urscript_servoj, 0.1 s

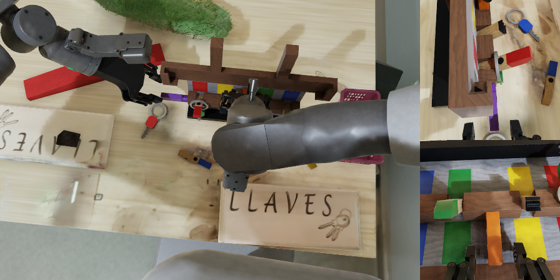R joints 109 3 -124 -106 -19 20 59, 418 35 156, 57 4 -82, -7 100 0, 38. L joints -63 67 79 -88 -40 7 -63, 414 209 129, 4 -71 -71, -100 -6 0, 37. Camera 130 53 841, 27 5 -96, 17 -99 0
servoj([1.9007, 0.0598, -2.1562, -1.8538, -0.3312, 0.3464, 1.0333]) # right
rq_move(122) # right
servoj([-1.0937, 1.1694, 1.3826, -1.5341, -0.6917, 0.1157, -1.0929]) # left
rq_move(125) # left

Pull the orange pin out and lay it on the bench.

servoj([1.8825, 0.0636, -2.1510, -1.8460, -0.3454, 0.3472, 1.0448]) # right
rq_move(247) # right
rq_move(129) # left
